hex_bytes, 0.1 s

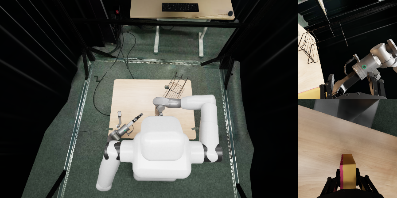R 55 1217 231, -3 95 -31, -95 -12 -29, 28. L -73 1101 271, 76 -9 64, 9 -97 -24, 72. Camera 1345, -1 94 34, 100 1 0

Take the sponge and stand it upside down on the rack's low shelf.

7ED7FC7B273A7A07FEC57800800800800800800000
